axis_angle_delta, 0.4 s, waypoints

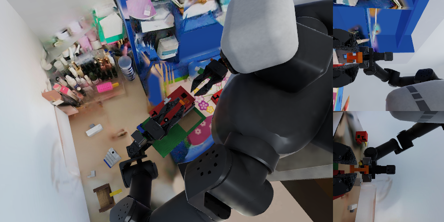R 200 -70 217, 25 97 0, 97 -25 0, 15. L 223 8 217, -26 -93 25, -96 27 0, 23. Camera 111 304 1000, 17 -30 -94, -86 -51 0

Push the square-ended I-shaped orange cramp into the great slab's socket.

right position: 0.0 0.0 0.0; rotation: -0.88 0.15 -0.46 0.1
left position: 8.0 9.1 -4.5; rotation: 0.95 -0.30 -0.02 26.4; gripper: 0.0
